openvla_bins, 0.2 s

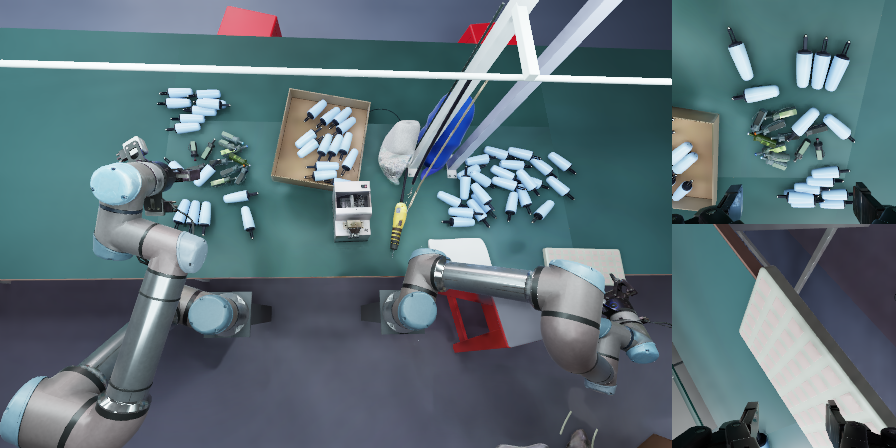R 996 210 1263, 22 -60 77, -62 52 59, 56. L -437 -141 933, -7 -22 97, -100 1 -7, 87. Camera 1297, 6 -26 -96

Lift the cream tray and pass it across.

127 135 128 142 136 114 162 128 128 128 128 128 128 254
